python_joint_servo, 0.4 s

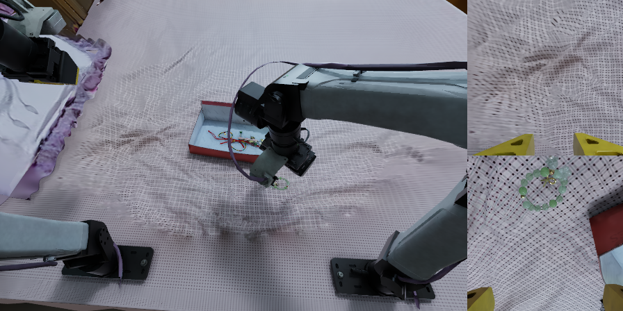R joints 50 99 78 -70 17 -90, 236 -110 115, 22 -21 -95, 65 76 -2, 62. L joints 14 77 99 -83 5 12, 278 361 310, 49 2 -87, 1 -100 -2, 22. Camera -69 -5 548, 59 6 -81, 6 -100 -3
right.servo_j([0.865, 1.724, 1.361, -1.227, 0.305, -1.563])
right.gripper.move(0.062)
left.servo_j([0.237, 1.348, 1.724, -1.446, 0.095, 0.206])
left.gripper.move(0.022)

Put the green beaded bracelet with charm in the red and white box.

right.servo_j([0.902, 1.651, 1.165, -1.019, 0.335, -1.722])
right.gripper.move(0.068)
left.gripper.move(0.023)
